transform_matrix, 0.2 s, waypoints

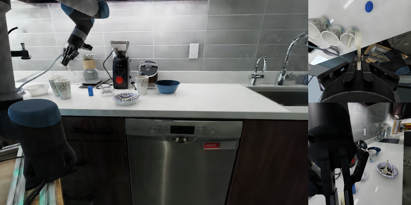R 465 -140 223, -13 57 -81, -93 -35 -10, 12. Camera -548 -57 310, 78 -52 -35, -56 -83 -1
matrix: 0.339 -0.932 -0.126 0.465 -0.742 -0.347 0.574 -0.140 -0.579 -0.101 -0.809 0.223; gripper: 0.012

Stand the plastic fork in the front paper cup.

matrix: 0.181 -0.974 -0.134 0.499 -0.641 -0.220 0.735 -0.119 -0.746 -0.047 -0.665 0.238; gripper: 0.000
